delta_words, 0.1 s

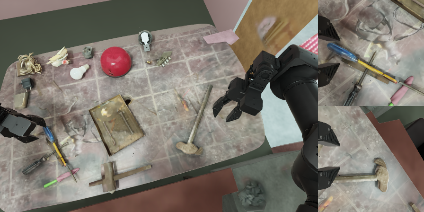R 249 656 197, -15 94 -30, -92 -2 40, 42. L -484 679 141, 0 100 1, -42 1 -91, 45. Camera 774, 0 94 34, 100 0 0

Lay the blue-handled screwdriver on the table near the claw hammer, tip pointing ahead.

R right 5 up 1 tipright 1 open 1 L left 3 down 6 away 1 cw 9 close 1
